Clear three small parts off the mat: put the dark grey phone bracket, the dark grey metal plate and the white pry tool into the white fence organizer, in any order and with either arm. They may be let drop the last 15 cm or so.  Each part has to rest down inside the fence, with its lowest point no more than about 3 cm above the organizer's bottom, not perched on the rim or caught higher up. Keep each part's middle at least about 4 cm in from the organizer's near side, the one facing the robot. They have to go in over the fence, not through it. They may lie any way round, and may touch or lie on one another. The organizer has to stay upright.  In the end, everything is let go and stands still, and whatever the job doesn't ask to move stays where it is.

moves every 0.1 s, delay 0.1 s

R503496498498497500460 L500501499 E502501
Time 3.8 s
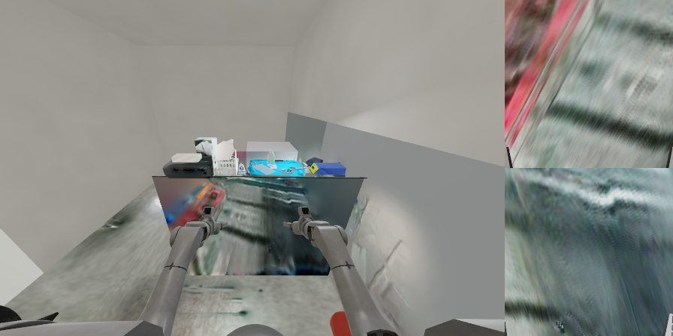C525 R564664410501565576600498500119e553606265 L447664410500564577600500501119e437606263 E500524

R507492495495494500460 L500501498
R513484493493490499460 L499502495
R517479491493488498463 L498503493499500500500
R522476490492488497473 L498504490
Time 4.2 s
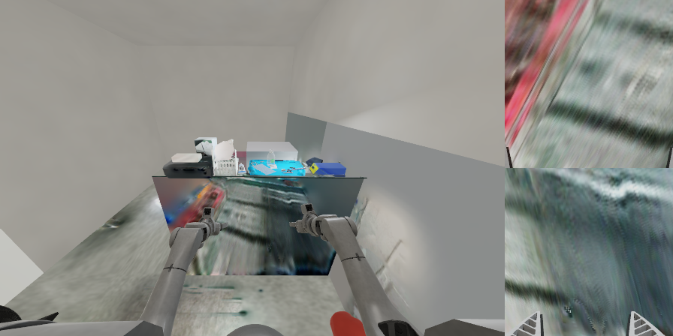C525 R567660407491571570599499514042e564604269 L447664409500564577600500501119e437606262 E500524

R521475489492487496495 L497505488498500500500
R524472489492487495500 L497507485497500500500
R526472488492488495500 L496507484497500500500
R528471488493489494500 L496508482497500500500
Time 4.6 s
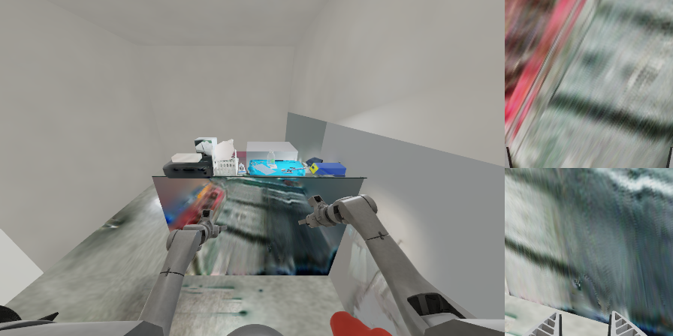C525 R572650401481579558594499533036e586597277 L446666404499566575600500501119e436606259 E500524

R532471488493491491500 L497508481497500500500
R539469486492492488500e572435520 L497509480497500499500
R544464488493493487500e561431520 L496509479497500499500
R546460494495496486500e546431519 L496509479497500500500
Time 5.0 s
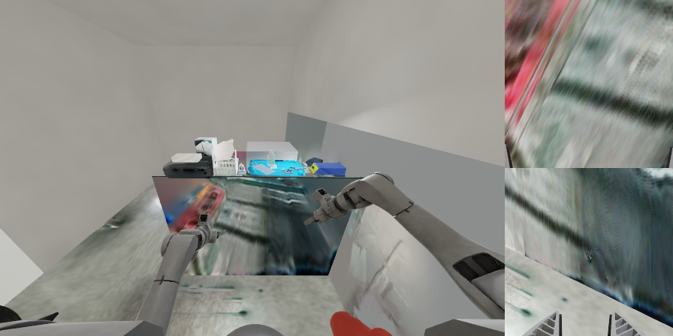C525 R577644393481587546589495546036e607581283 L445668397500568573600500501119e436607255 E500524

R539459498496497486500 L497509479496500500500
R535456501497496487500 L496509479496500500500
R532454501497496488500 L496508479497500500500
R527452500497495490500 L497509479497500499500
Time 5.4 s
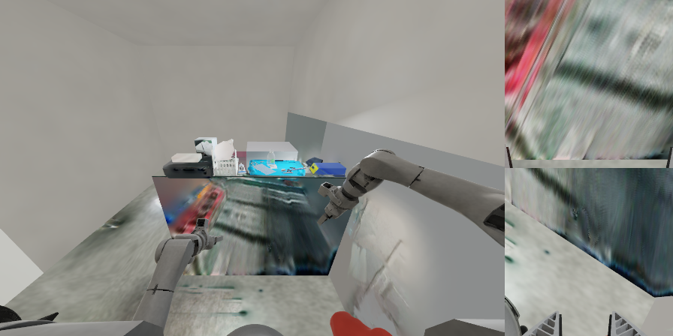C525 R591635385496595532582485555036e621554290 L443671389499571570600500501119e435607250 E500524

R525449503498494491500 L497509480497500499500
R524448504498493492500 L497508481
R521449503497493493500 L497507482497500500500
R518452502496492495500 L498507484
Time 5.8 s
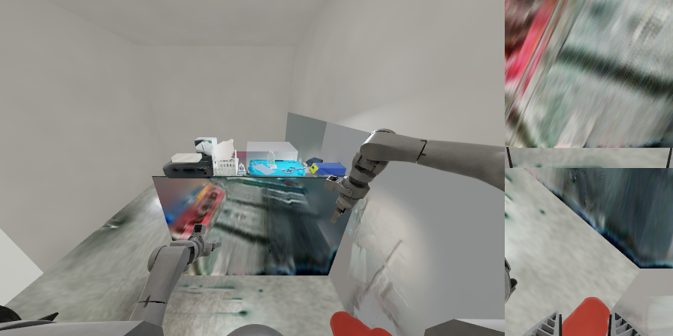C525 R601622380505597522574482565036e624534293 L442673382499574568600500501119e434607245 E500524

R518456499495491495500 L498506486498500500500
R515464497495491497500 L498505489
R511469499496492498500 L499503492498500499500
R510474500497494498500 L499503493
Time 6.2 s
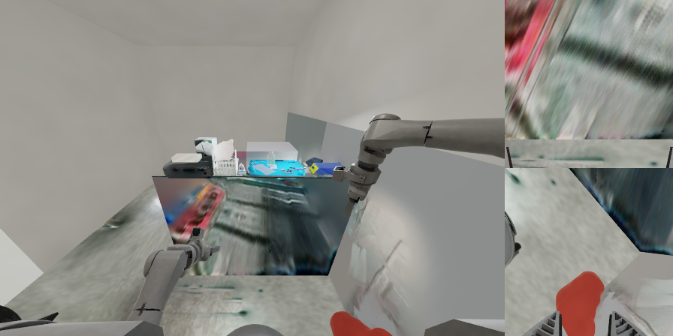C525 R608610376508599513564485575036e624522293 L441675378499575566600500501119e434607242 E500524

R505483502499496499500e499480499 L500502496
R505487501499497499500e499482498 L500502497
R505485502499496499500 L500501498
R505487501499496500500
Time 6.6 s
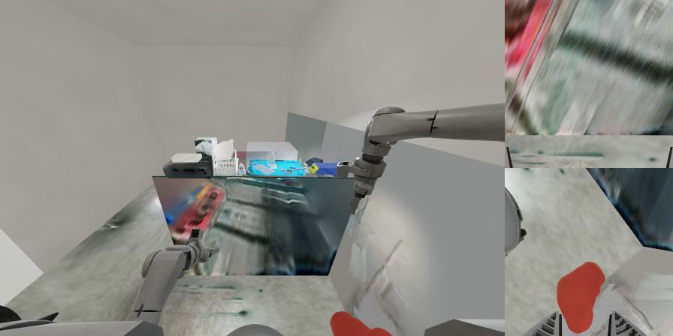C525 R611606374509599509560487579036e624516292 L441675377499575566600500501119e433607242 E500524

R505490500499497500500
R505492500499498500500
R503494500499498499500e497485500 L500501499
R503495500e497484500
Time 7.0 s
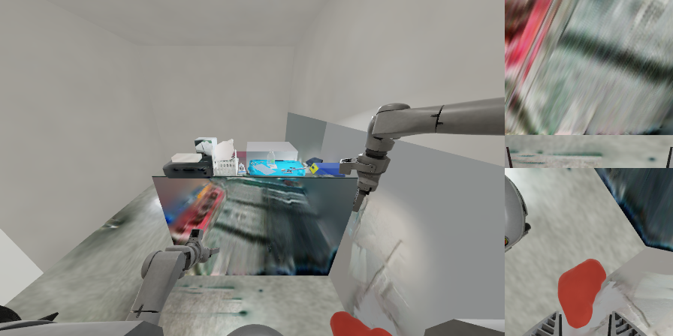C525 R613604372509599506557490581036e624513291 L441675376500576566600500501119e433607241 E500524

R502489505500498500500
R503492502
R503495500499498499500 L500500500
R502497501
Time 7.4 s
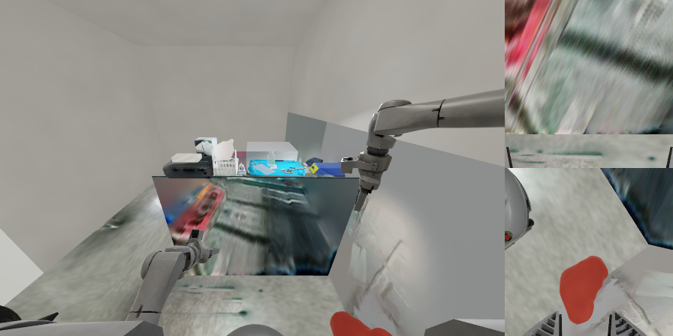C525 R614601373509599506555490583036e623509291 L441676376500576565600499501119e433607241 E500524

R501498502e499494500
Re500495499
R500498502
hold
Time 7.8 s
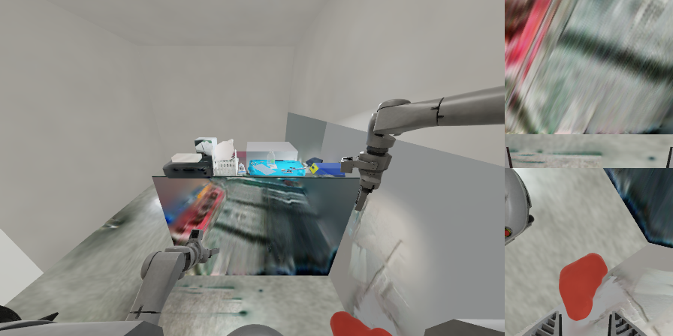C525 R614601373510599505555490583036e622508292 L441676376500576565600499501119e433607241 E500524

B505498503
B510497505
B514495507
B518494507
B520493508
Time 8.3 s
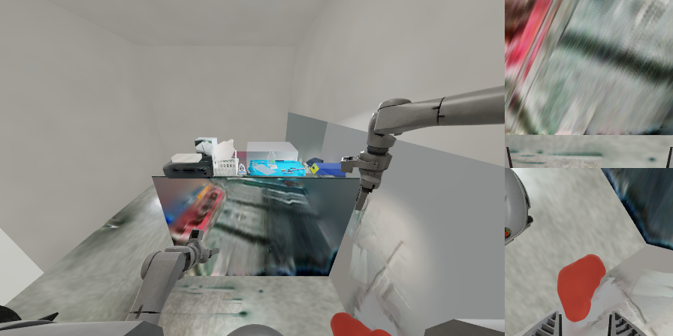C525 R615604371510599506555490583036e624511289 L442679373500576565600499501119e435610238 E500524

B520492508
B521492508
B520492508
B520492508
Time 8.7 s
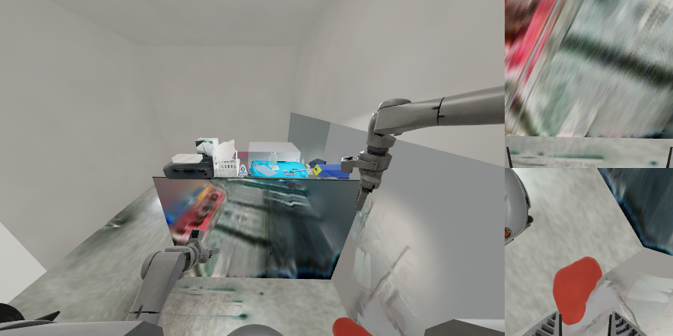C525 R613607375510599506555490583036e622513293 L440681377500576565600499501119e433612243 E500524

B520492508
B521492508
B521492508
B521492509
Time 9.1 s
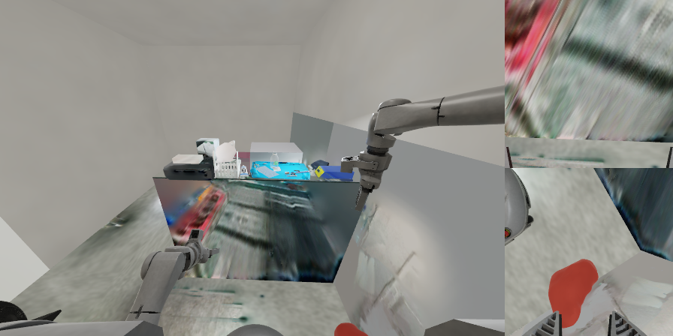C525 R613599376510599506555490583036e622505294 L440673379500576565600499501119e433605244 E500524

B521492509
B521492509
B520493508
B520493508
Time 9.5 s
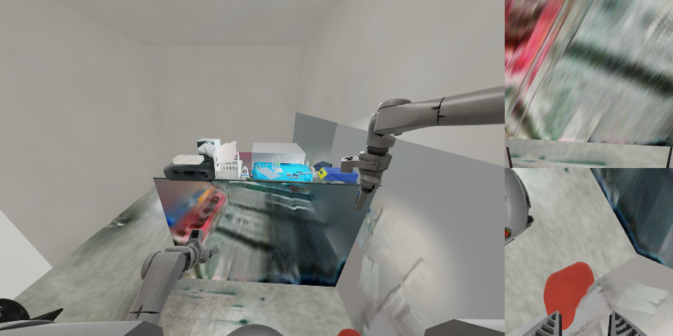C525 R613601375510599506555490583036e622507293 L440675378500576565600499501119e433606243 E500524

B520493508
B520492508
B521492508
B521492508
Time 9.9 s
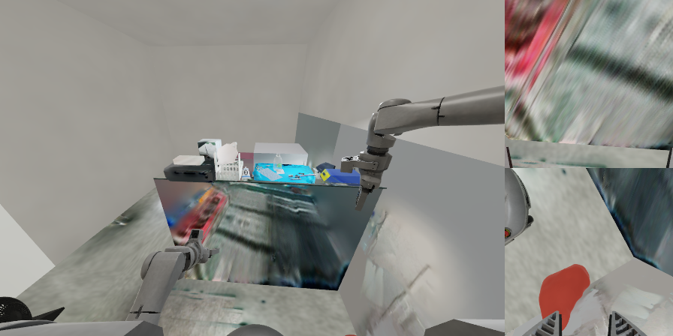C524 R614601374510599506555490583036e622508292 L441676376500576565600499501119e433607241 E500524

B521492508
B521492508
B520492508
B520492508
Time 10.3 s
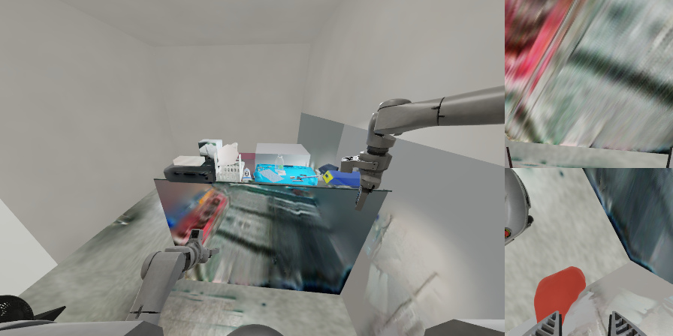C524 R615598375510599506554490584036e625505294 L442673377499576565600499502119e436604242 E500524

B520492508
B520492508
B520492509
B521492509
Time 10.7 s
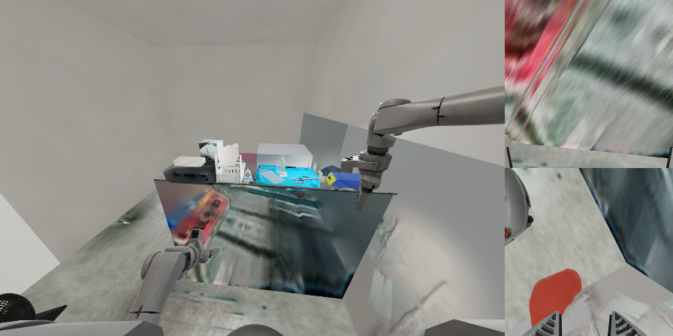C525 R615603376510599506555490583036e624509294 L442677378500576565600499501119e435608243 E500524

B521492509
B521492508
B520492508
B520492508
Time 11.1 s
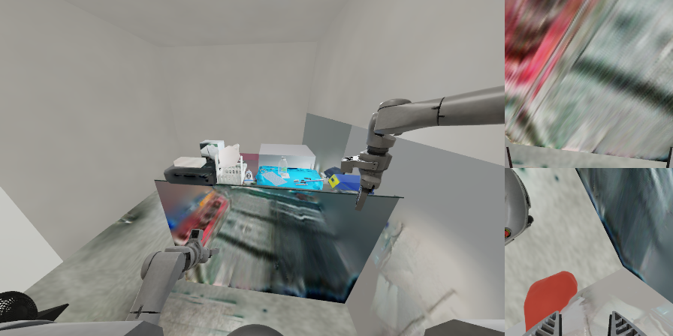C525 R614604374510599506555490583036e623511292 L441679377500576565600499501119e433610242 E500524

B520492508
B520492508
B520492508
B520492508
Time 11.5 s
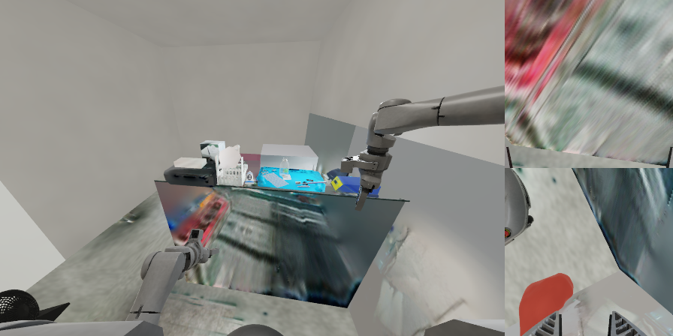C524 R613601374510599506555490583036e620507292 L440675378500576565600499500119e431607243 E500524

B520492508
B521492508
B521492508
B521492508
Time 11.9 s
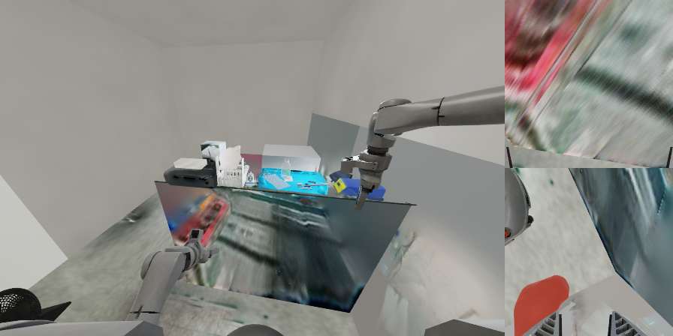C525 R612603372510599506555490583036e621510290 L439678376500576565600499501119e431609241 E500524

B520492509
B520492509
B520492509
B520492508
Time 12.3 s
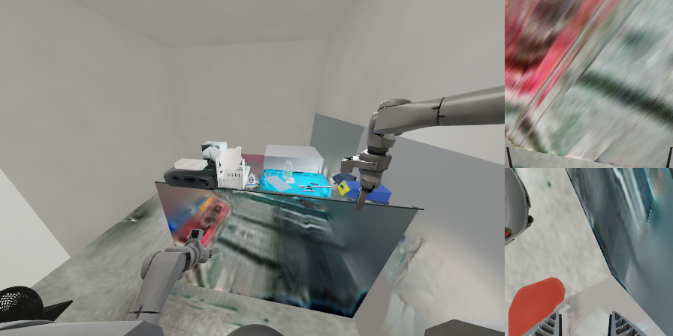C524 R615598376510599506553490584036e625505294 L441673376499576565600499503119e436604241 E500524

B520492508
B520492508
B520492508
B520492508
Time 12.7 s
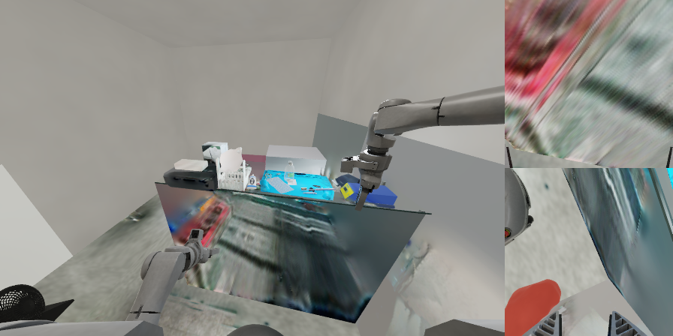C525 R616601374510599506555490583036e625508292 L443676377500576566600499501119e435607242 E500524

B521492508
B521492508
B521492508
B520492508
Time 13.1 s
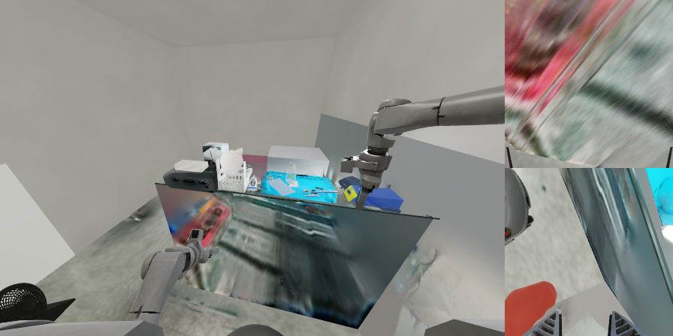C524 R614599375510599506555490583036e623506293 L441674377500576566600499501119e434605242 E500524

B520492509
B520492509
B520492509
B520492508
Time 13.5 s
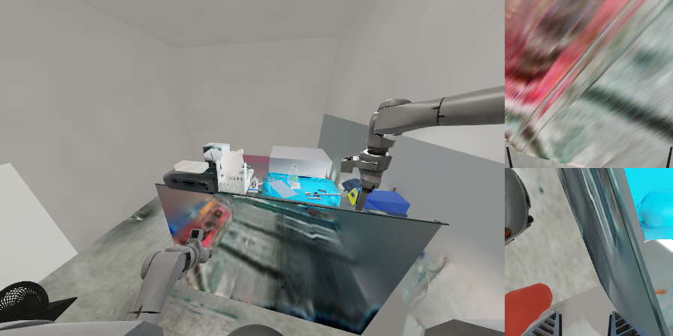C524 R613600374510599506555490583036e622506292 L440674377500576566600499501119e433606242 E500524

B520492508
B520492508
B520492508
B520492508
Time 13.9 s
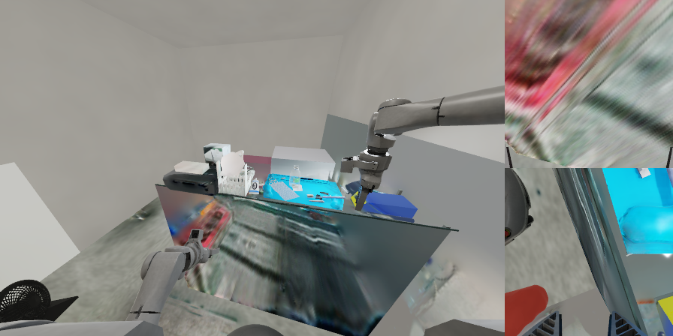C524 R615603375510599506556490582036e623510293 L442678380501576565600499500119e433609245 E500524

B520492508
B520492508
B520492508
B520492508
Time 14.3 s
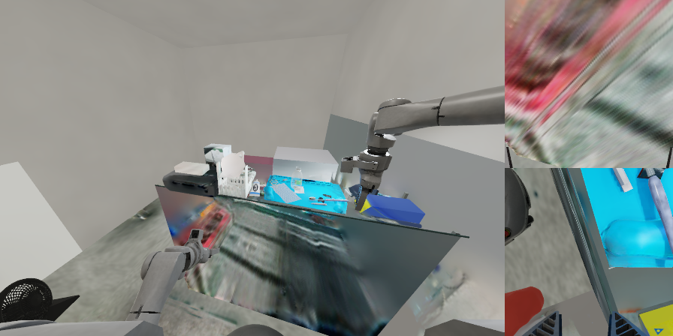C524 R613603372510599506555490583036e621510290 L440678376500576566600499501119e432609241 E500524

B520492508
B521492508
B521492508
B521492509
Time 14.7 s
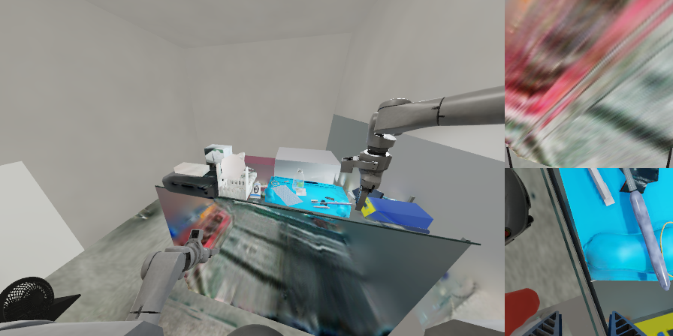C524 R618603379510599506555490583036e626509297 L445677381500576566600499501119e437608246 E500524

B520492509
B520492509
B520492508
B520492508
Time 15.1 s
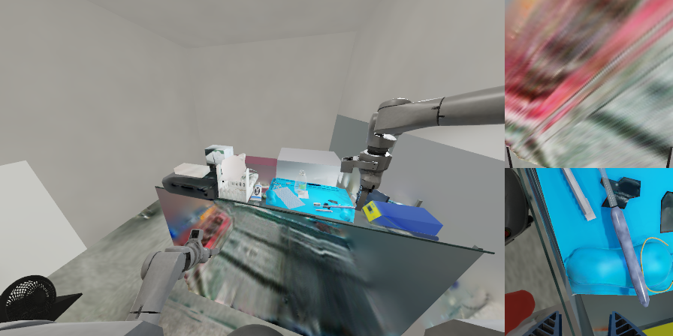C524 R616603377510599506554490583036e625510295 L443678379499576566600499501119e436609244 E500524

B520492508
B520492508
B520492508
B520492508
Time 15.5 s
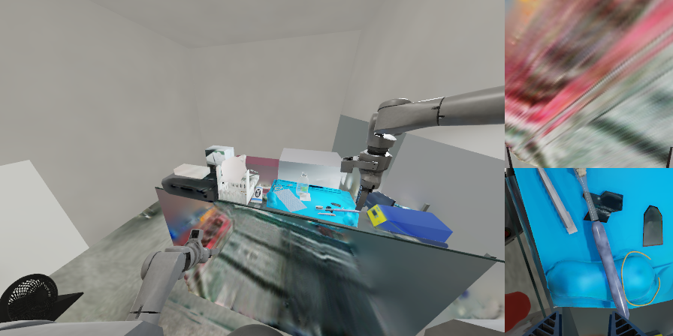C524 R613599375510599506555490583036e622506293 L440674378500576566600499501119e433605243 E500524

B520492508
B520492508
B520492508
B520492508
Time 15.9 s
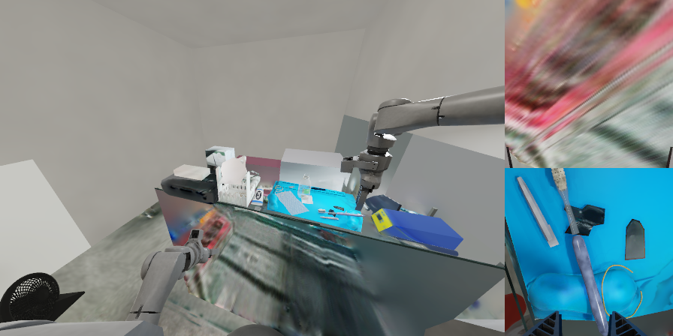C525 R616604377510599506553490584036e626510295 L442678376498576565600499503119e438609241 E500524

B520492508
B520492509
B520492509
B520492508
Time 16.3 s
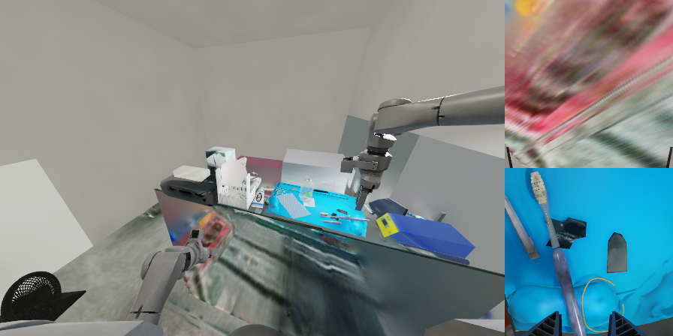C525 R615603374510599506555490583036e624510292 L442678377500576566600499501119e435609242 E500524

B520493508
B520493508
B515494506
B511496504
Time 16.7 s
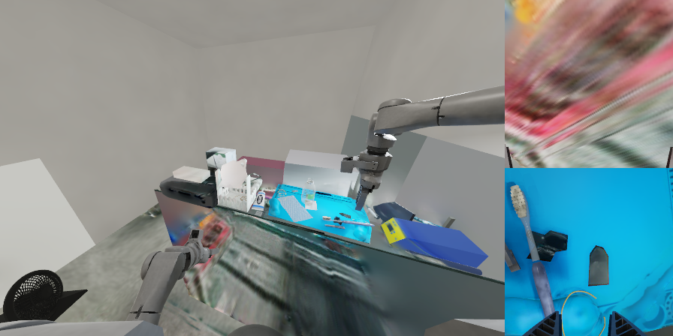C524 R609602372510599506555490583036e616509290 L435677377500576566600499500119e427608241 E500524

B507498502
hold
hold
hold
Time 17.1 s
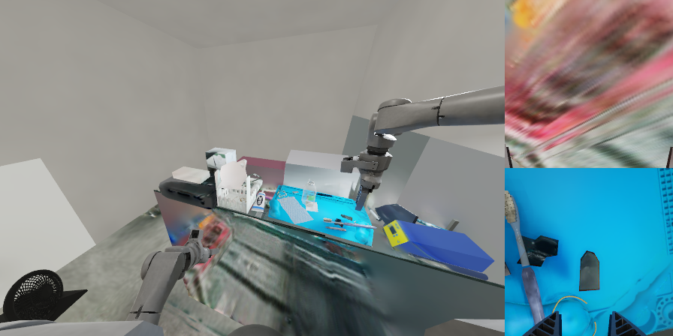C525 R614601373510599506555490583036e623507291 L441675376500576566600499501119e434606241 E500524

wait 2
R497509507498499504500
R493519514496499507500
R493527513495499507500
R495530509495498506500
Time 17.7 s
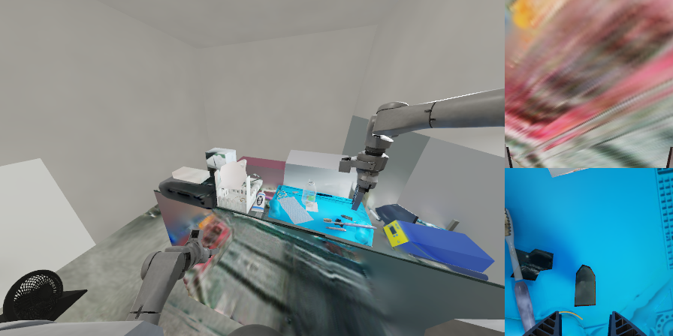C525 R613605377504600503554495584036e621509294 L441675375500576566600499501119e434606241 E500524

R497520504497499503500
R498518501
R498517501e497501504
R500517499e498500503
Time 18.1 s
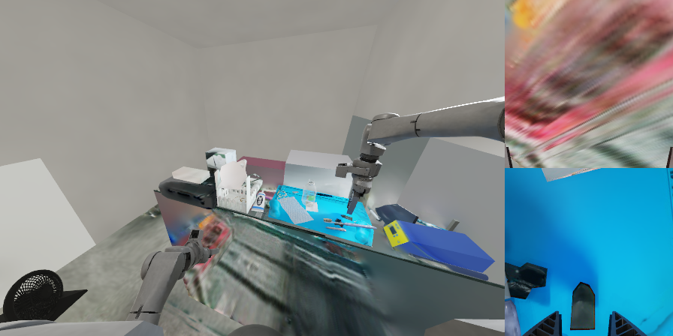C525 R611615378500600499554501584036e619513298 L441675375500576566600499501119e434606241 E500524

R500510502
R500506502
R500508500
R500508500
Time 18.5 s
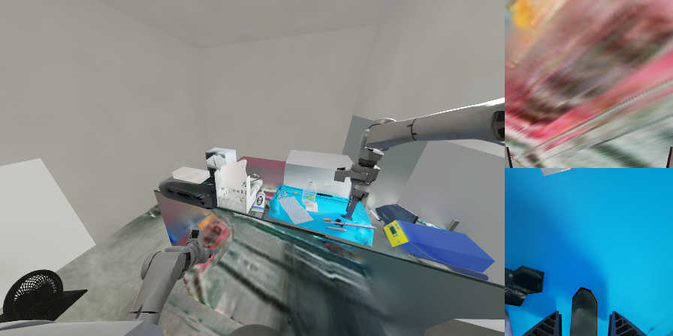C525 R612617379500600500553500585036e619514299 L441675375500576566600499501119e434606241 E500524

R500507500
R499505501
R499505501
R500505501
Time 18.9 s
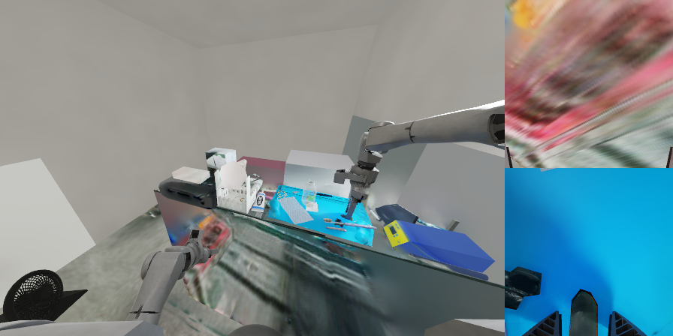C525 R611620379500600500553500585036e618515299 L441675375500576566600499501119e434606241 E500524

R500504501
R499503501
R499503500e498496502
R499503500e498496502
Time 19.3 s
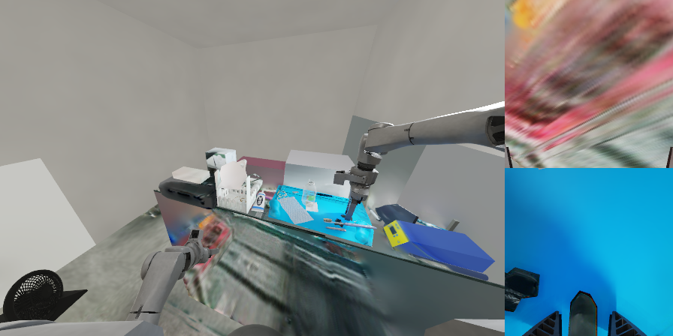C525 R611621378500600500554500584036e618515299 L441675376500576566600499501119e434606241 E500524

hold
hold
hold
R500501501500500501495
R500501501500500501495
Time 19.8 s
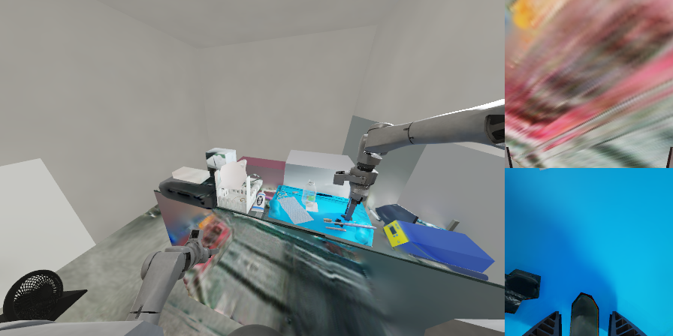C525 R611621379500600500553500585034e618514300 L441675376500576566600499501119e434606241 E500524

R501501500499500500492
R501502499499500500492
R500501499500500500492
R500501499500500500492
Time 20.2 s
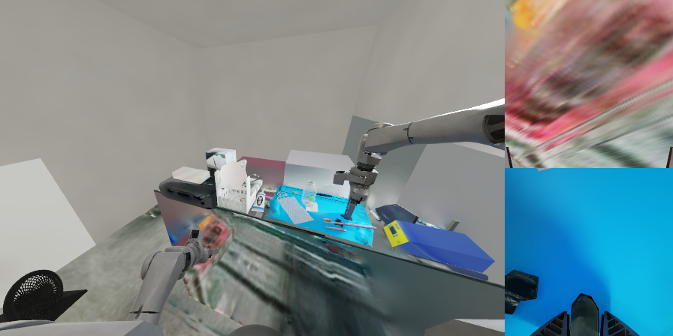C525 R611621379499600500553501585021e618514300 L441675376500576566600499501119e434606241 E500524

R500500500500500500492
R501500500500500500492
R501500500500500500495
R501500501500500500495
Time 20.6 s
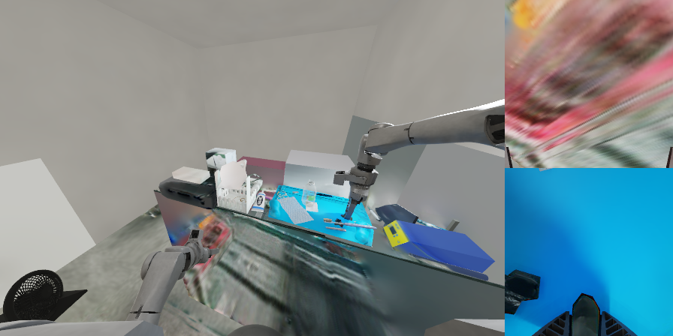C525 R611621379499600500553501585020e618514300 L441675376500576566600499501119e434606241 E500524

R500500501500500500506
hold
hold
hold
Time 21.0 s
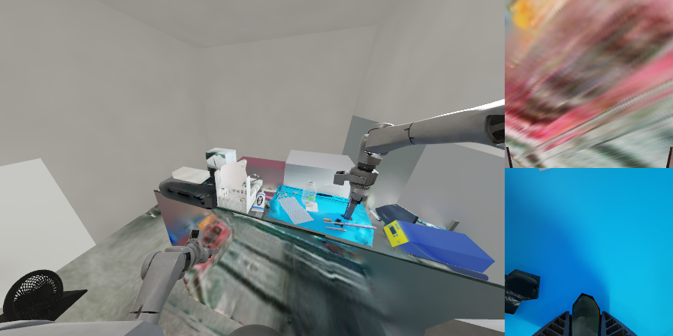C525 R611621379499600500553501585020e618514300 L441675376500576566600499501119e434606241 E500524

R499494501
R498488501
R491478502500499502500
R484471503500498503500
R478472506501497504500
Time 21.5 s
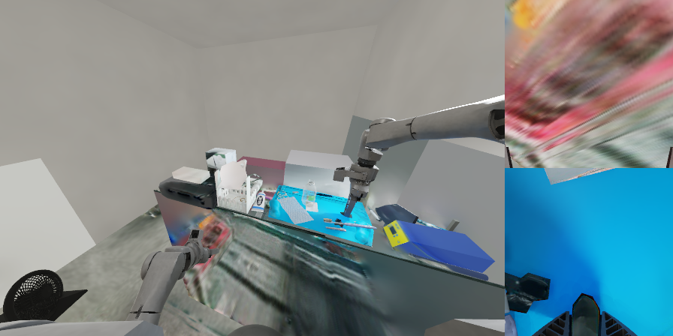C525 R608614379496600499552503585020e618512299 L441675376500576566600499501119e434606241 E500524

R473474508502496505500
R468478507502496506500
R466480506502496506500
R466483506501495506500
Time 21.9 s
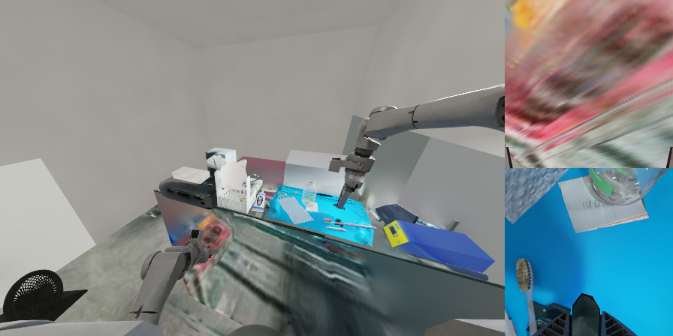C525 R597605381489599501548504588020e617508300 L441675376500576566600499501119e434606241 E500524

R465484506501495507500
R466486507502496507500
R466488507502496507500e495493504
R465490507502495506500e493493506
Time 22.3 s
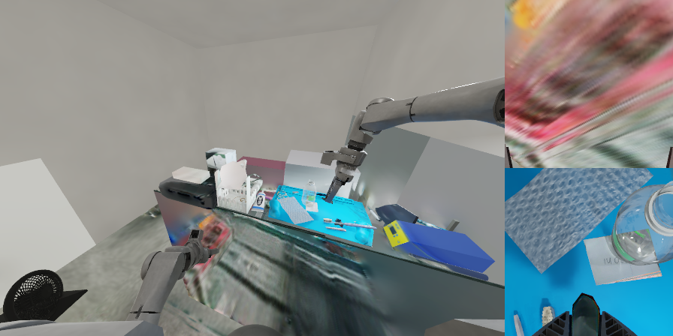C525 R582600383479598501542508590020e615507301 L441675376500576566600499501119e434606241 E500524

R467487511503495506500
R465488510502496507500
R465492509501496507500
R465494508502496506500
